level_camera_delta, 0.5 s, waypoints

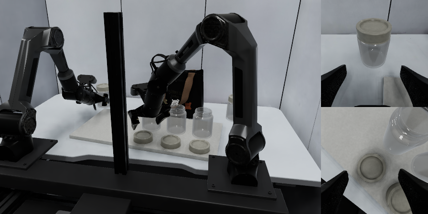R -49 401 839, -25 86 45, 88 0 48, 89. L -290 428 1139, 20 45 87, 98 -1 -22, 99. Camera 487, 0 38 93, 100 -1 0

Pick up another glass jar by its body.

R497492500501499501501 L500500500500500500501
